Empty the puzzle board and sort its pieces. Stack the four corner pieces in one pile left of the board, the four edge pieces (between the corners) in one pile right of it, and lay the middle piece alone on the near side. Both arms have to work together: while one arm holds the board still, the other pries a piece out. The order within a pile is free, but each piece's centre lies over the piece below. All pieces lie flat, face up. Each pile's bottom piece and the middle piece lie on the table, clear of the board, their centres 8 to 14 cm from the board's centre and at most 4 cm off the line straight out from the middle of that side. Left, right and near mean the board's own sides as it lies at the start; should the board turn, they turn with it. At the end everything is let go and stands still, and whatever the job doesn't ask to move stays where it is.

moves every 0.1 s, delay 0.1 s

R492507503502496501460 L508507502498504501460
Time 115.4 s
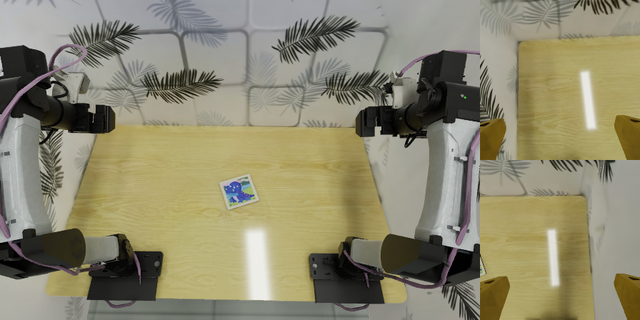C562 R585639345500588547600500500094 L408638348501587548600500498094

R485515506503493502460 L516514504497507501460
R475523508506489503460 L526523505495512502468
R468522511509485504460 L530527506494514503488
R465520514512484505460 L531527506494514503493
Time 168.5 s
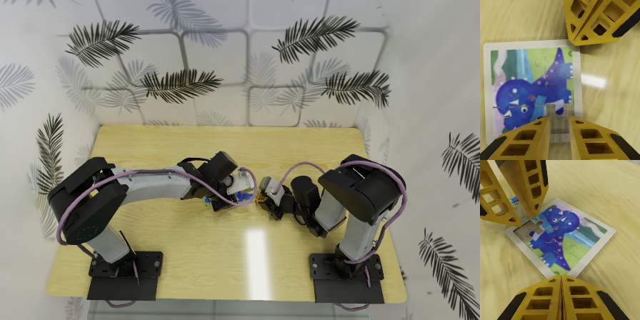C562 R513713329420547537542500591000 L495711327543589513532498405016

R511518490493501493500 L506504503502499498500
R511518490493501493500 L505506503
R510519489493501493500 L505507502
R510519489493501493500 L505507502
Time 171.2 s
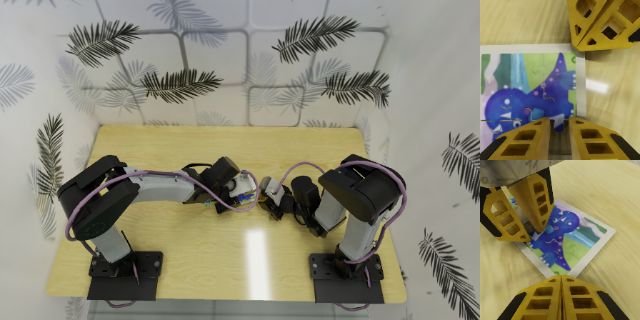C562 R513713329420547537542500591000 L497715328545588516534500406014

R510519490493501493500 L496505498
R510519489493501493500 L496505498
R510519489493501493500 L496505498
R510518490493501493500 L496505498
R510518490493501493500 L496505498499500502494
R510518490493501493500 L496505498499500502494
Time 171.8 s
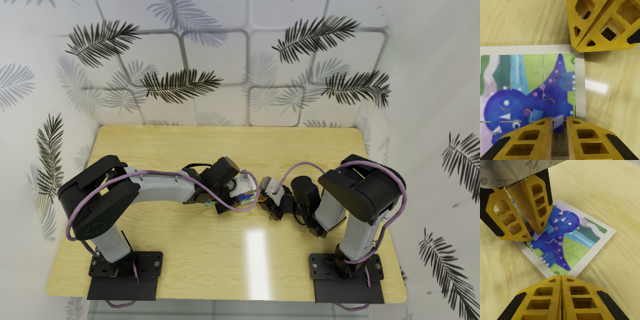C562 R513713329420547537542500591000 L497715328545588516534500406010

R510519489493501493500 L495505498
R510518489493501493500 L495505497498500502500
R510518490493501493500 L495505497498500502500
R511518490493501493500 L495505497498500502500
R511518490493501493500 L495505497
R510518489493501493500 L495505497498500503500
R510518489493501493500 L495505497498500503500
R510519489493501493500 L495505498
R510518490493501493500 L495505498
R510518490493501493500 L495505497
R510518490493501493500 L495505497
R510518490493501493500 L495505497
R510518490493501493500 L498499499499498501500
R510518490493501493500 L500493500499497501500
R510519490493501493500 L500487500
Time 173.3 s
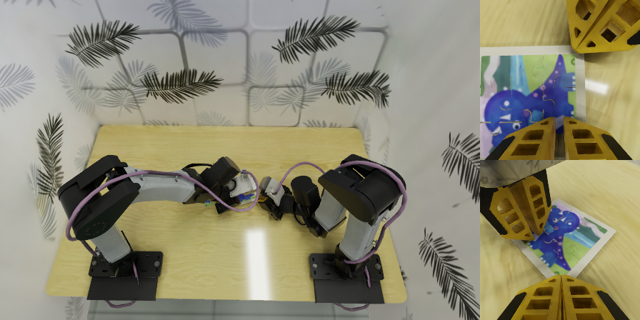C562 R513713329420547537542500591000 L497715328545588516535499406006

R510518490493501493500 L500481499
R510518489493501493500 L500481500
R510519489493501493500 L501482500
R510519490493501493500 L503482502
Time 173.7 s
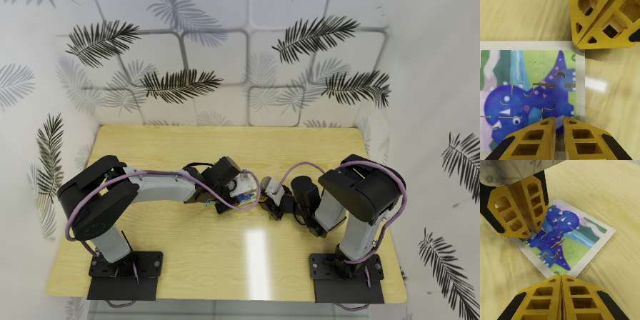C562 R513713329420547537542500591000 L496714327542589515537499407006

R511518490493501493500 L503483502502500497500
R511518490493501493500 L503483502502500497500
R510519489493501493500 L503483502502500497500
R510518489493501493500 L503485502
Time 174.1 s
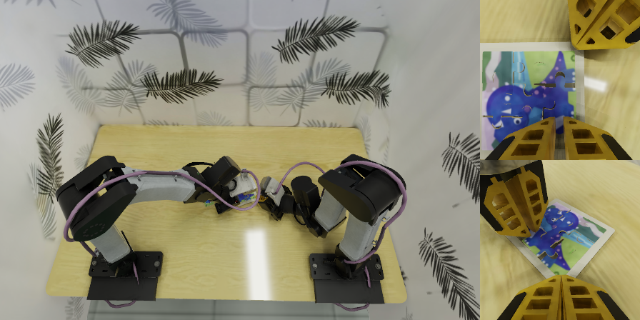C562 R513713329420547537542500591000 L496713327543589516537499407006

R510518489493501493500 L504490503
R511518490493501493500 L505494504
R510518490493501493500 L505495504
R510519490493501493500 L504497503
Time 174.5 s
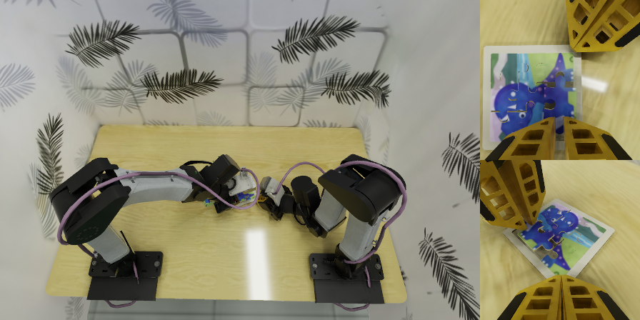C562 R513713329420547537542500591000 L496711327543589516537499407006

R510518489493501493500 L504497503
R510518489493501493500 L503497503
R510519489493501493500 L503497503
R511519490493501493500 L502498502
R511519490493501493500 L502499501
R510518490493501493500
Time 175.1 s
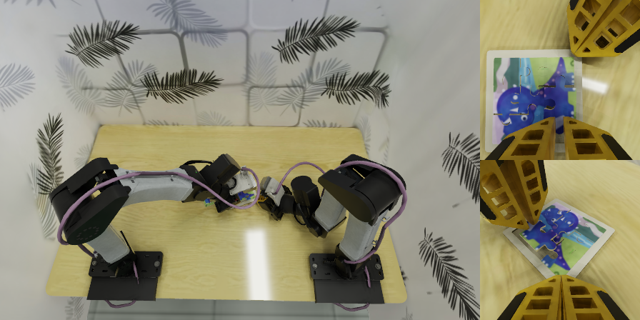C562 R513713329420547537542500591000 L497710328544588517537499407006

R510518489493501493500
R510519489493501493500
R510519490493501493500
R510518490493501493500
R510518490493501493500 L502495505
R510518490493501493500 L505489511
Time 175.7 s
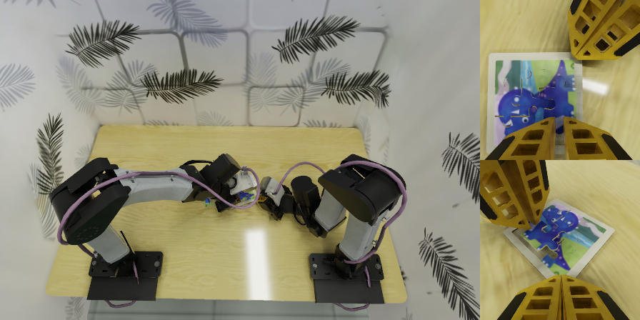C562 R513713329420547537542500591000 L497710328544588517537499407006

R510519490493501493500 L513487521
R510518490493501493500 L516492528
R510518489493501493500 L518504530497500504500
R510518489493501493500 L519515526495501506500
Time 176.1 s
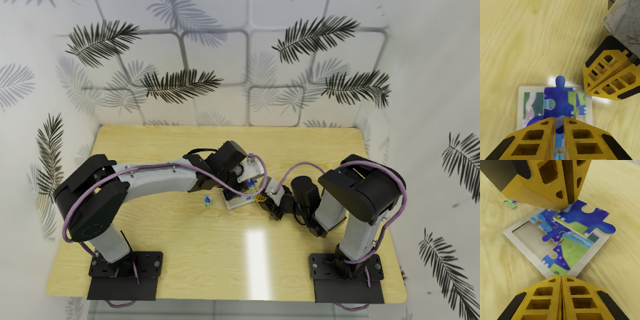C562 R513713329420547537542500591000 L506701338549584522539502408006

R510518490493501493500 L512519515494502507500
R511518490493501493500 L513520512495502506500
R511518490493501493500 L512520510495501505500
R510518489493501493500 L513520510495501505500
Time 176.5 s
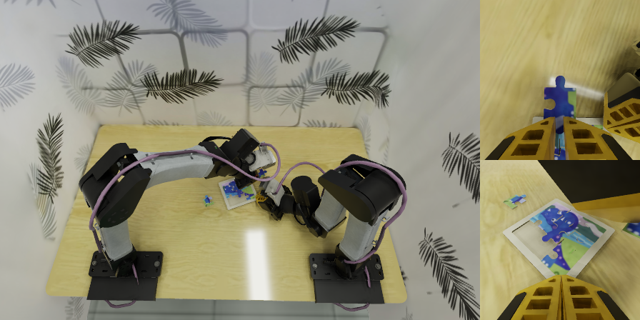C562 R513713329420547537542500591000 L513702345547586521539501408006

R510518489493501493500 L511524507495501505500
R510519489493501493500 L507525503495501505500
R510519490493501493500 L504526500495501505500
R510518490493501493500 L500527497496501504500
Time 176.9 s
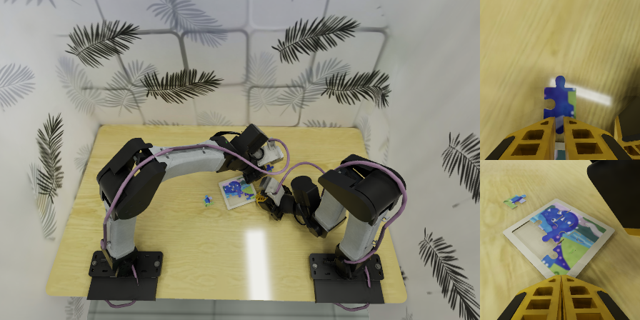C562 R513713329420547537542500591000 L518705349547586521538501408006

R510518490493501493500 L498526495496501504500
R510519490493501493500 L497526495496501503500
R510519490493501493500 L497526495496501503500
R510518490493501493500 L496528494496501504500
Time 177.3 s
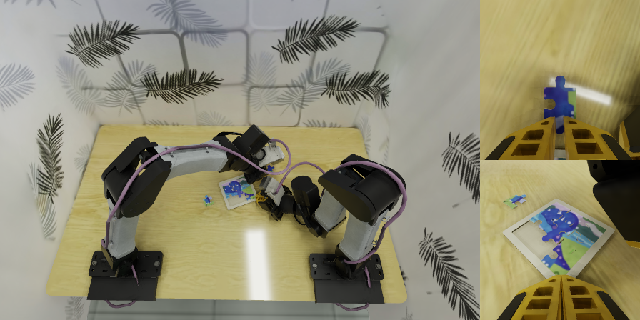C562 R513713329420547537542500591000 L518706349547586520538501408006

R510518490493501493500 L496530493496501504500
R510519490493501493500 L495529493496501504500
R510518489493501493500 L494528493496500504500
R510518489493501493500 L493526493496500504500
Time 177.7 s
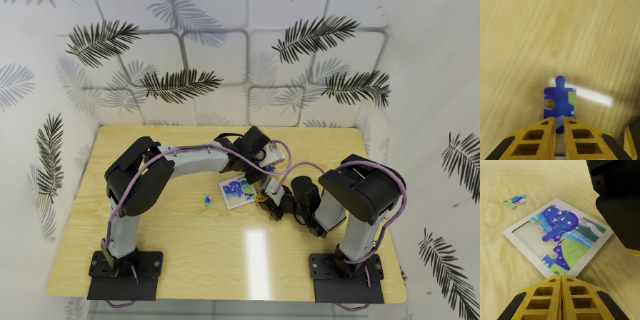C562 R513713329420547537542500591000 L519708349547586521539501408006

R510518490493501493500 L493523493496500504500
R511518490493501493500 L493523494496500504500
R511518490493501493500 L493523493496500504500
R510519489493501493500 L493521493496500504500
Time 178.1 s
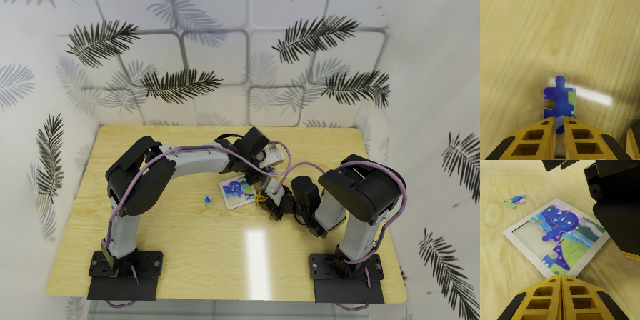C562 R513713329420547537542500591000 L518710349546586520539501408006

R510518489493501493500 L496513495497500503500
R510518489493501493500 L499504498
R510519490493501493500
R510519490493501493500 L501498500
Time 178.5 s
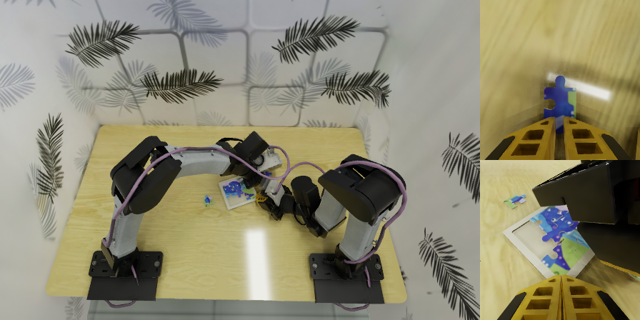C562 R513713329420547537542500591000 L517715348543588518539500408006

R510518490493501493500 L501498500
R510518490493501493500 L501498500
R510518490493501493500 L501498500
R510518490493501493500 L501498500
R510518490493501493500 L501498500
R510518490493501493500 L501498500
R510518490493501493500 L501497501
R510518490493501493500 L502497501
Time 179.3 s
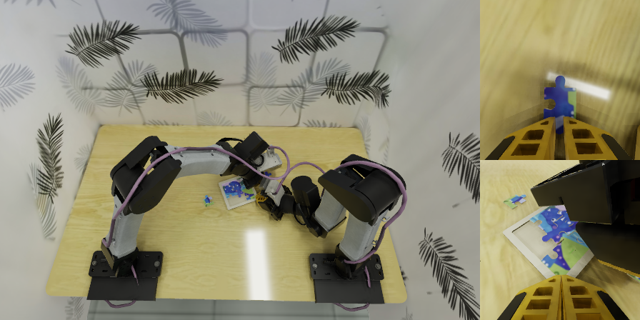C562 R513713329420547537542500591000 L516715347543589517539499408006

R510519489493501493500 L501498501
R510518489493501493500
R510518490493501493500
R511518490493501493500
R511519490493501493500 L500500500500500500509
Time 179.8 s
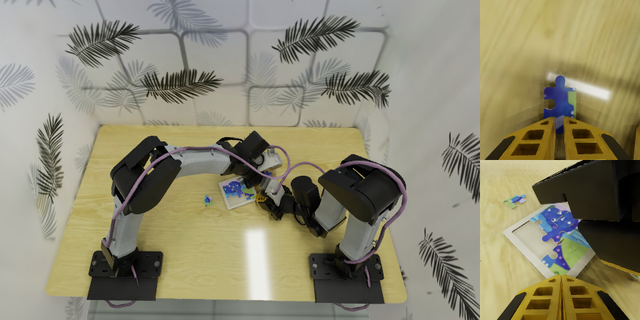C562 R513713329420547537542500591000 L517714348543588517539499408006

R510518489493501493500 L500500500500500500509
R510518489493501493500 L500500500500500500506
R510519489493501493500
R510519490493501493500
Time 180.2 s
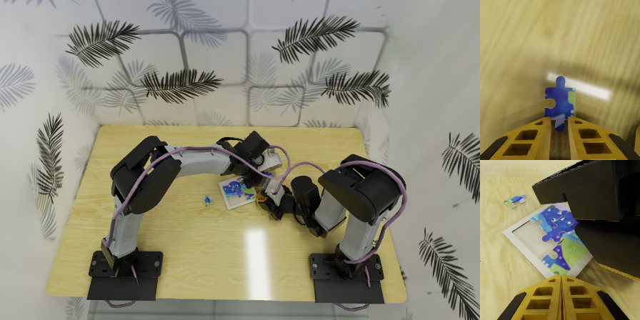C562 R513713329420547537542500591000 L517714348543588517539499408014

R510518490493501493500
R510518490493501493500 L499495500
R510519490493501493500 L498490499
R510518490493501493500 L496486498499497500500
R510518490493501493500 L495482498498493500500
R510518489493501493500 L493478498496486501500
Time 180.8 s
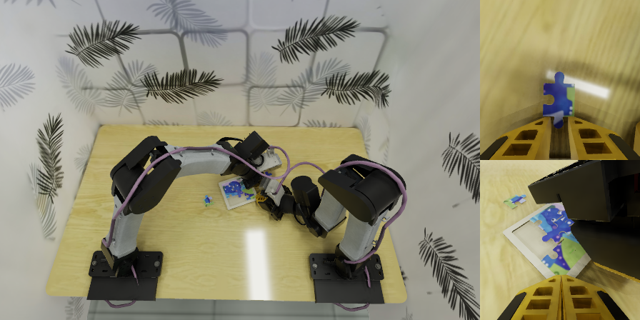C562 R513713329420547537542500591000 L516715347542589516540498408014

R510518490493501493500 L492474498495481501500
R510518490493501493500 L489474497495477502500
R510518490493501493500 L486477495494474503500
R510518489493501493500 L483480494494473504500
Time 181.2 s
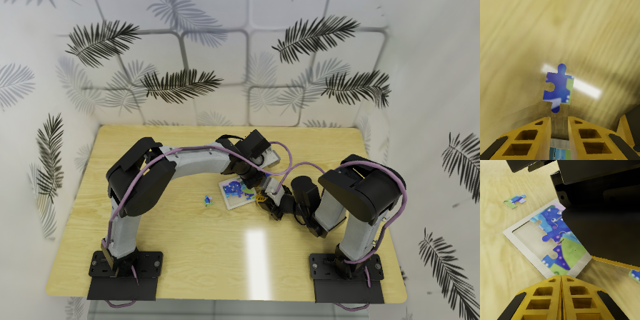C562 R513713329420547537542500591000 L514711345537591516554493416014

R510518490493501493500 L483482493494473505500
R510518490493501493500 L483483492494473505500
R510518490493501493500 L482483492494472504500
R510519490493501493500 L481485490494472504500
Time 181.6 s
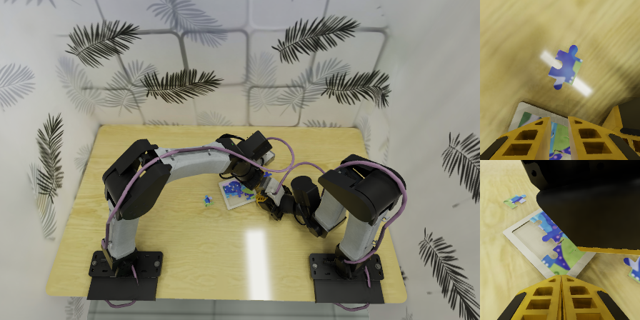C562 R513713329420547537542500591000 L510709342528595516573490432014

R510519490493501493500 L481486490494472505500
R510518490493501493500 L482487489494472505500
R510518490493501493500 L482489489494472505500
R510518490493501493500 L482490488494472505500
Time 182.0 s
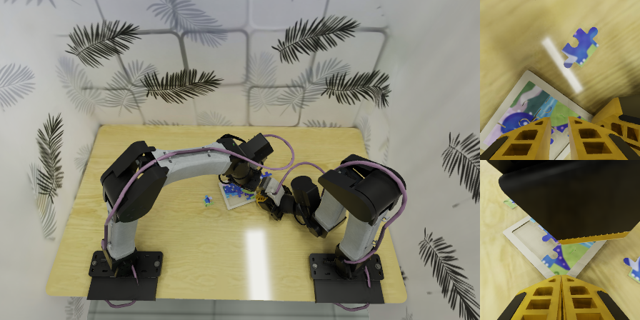C562 R513713329420547537542500591000 L506708337519597513589488457014

R510518490493501493500 L482491488494472506500
R510518489493501493500 L484491488494472506500
R510518490493501493500 L485492488494472506500
R510518490493501493500 L484496489493472507500
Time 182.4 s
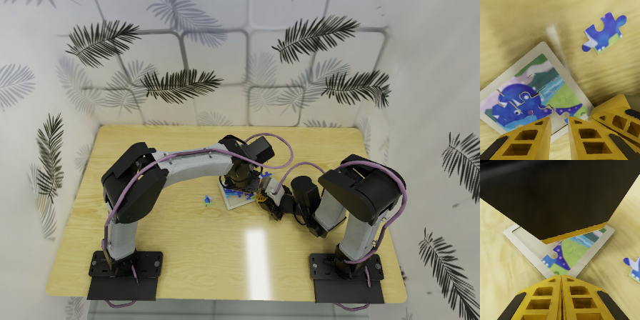C562 R513713329420547537542500591000 L504707334513599510598489482014

R510519490493501493500 L484500488493472507500
R510519490493501493500 L485503489492473508500
R510518490493501493500 L486508488491473508500
R510518490493501493500 L488511490491477508500
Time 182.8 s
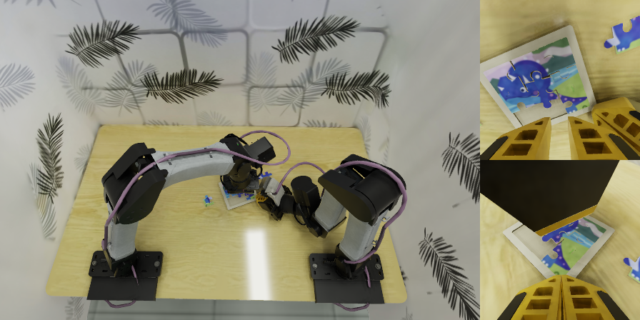C562 R513713329420547537542500591000 L502706332509599507599491505014

R510518489493501493500 L488514490492480508500
R510519490493501493500 L489515492494487507500
R510519490493501493500 L490513495496492506500
R510518490493501493500 L491514496498496505500
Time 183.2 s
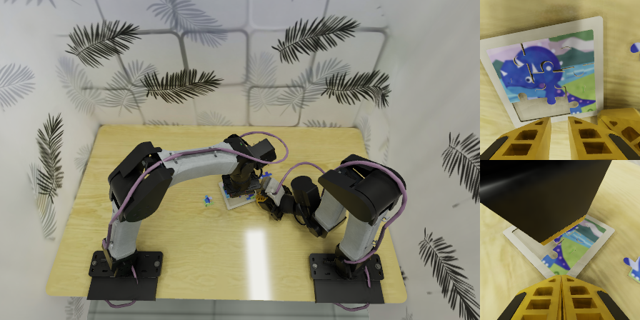C562 R513713329420547537542500591000 L501708330505600501597495523014

R510518490493501493500 L491515497498497505500
R510518490493501493500 L491518498498498505500
R510518490493501493500 L491521498498498505500
R510518490493501493500 L491522497498499505500
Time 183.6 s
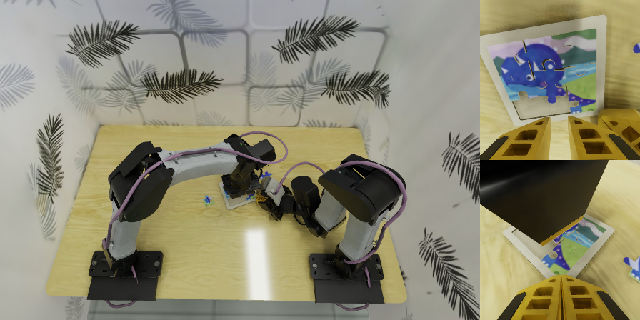C562 R513713329420547537543501590000 L501709329505600501597495524014

R510518490493501493500 L491522496498499506500
R510518490493501493500 L491520497498499506500
R510518490493500493500 L492519497499499505500
R510518490493500493500 L492519496499499505500
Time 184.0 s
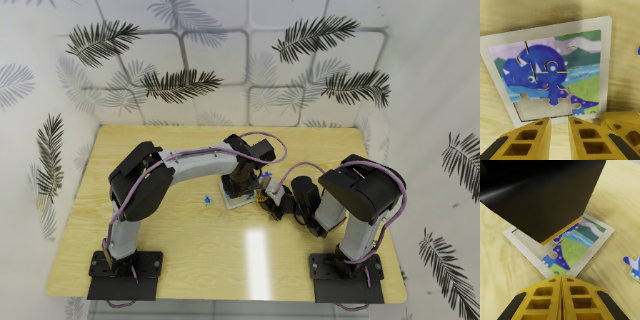C562 R513713329420547537543501590000 L501709330505600501597495525014

R510518489493500493500 L492519497499499505500
R509518489493500493500 L492519497499500505500
R509518489493500493500 L493516497499500505500
R509519489494500493500 L496507499
R509518489494500493500 L496499500
